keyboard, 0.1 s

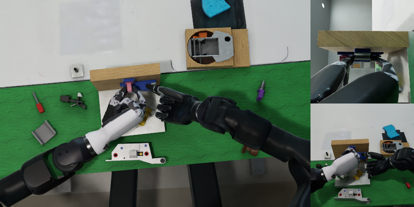R -13 1119 188, -91 -1 41, -1 100 1, 28, tips 6 94 173, 8 142 187, -6 94 121, -25 98 124, -43 98 120. L -60 1072 177, 0 26 97, 100 -6 2, 10, tips 4 121 161, 5 157 166, 14 113 108, 34 116 106, 51 119 104. Camera 1218, 0 99 13, 100 0 0

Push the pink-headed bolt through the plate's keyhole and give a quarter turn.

R> x28 L> r1 j1 x10
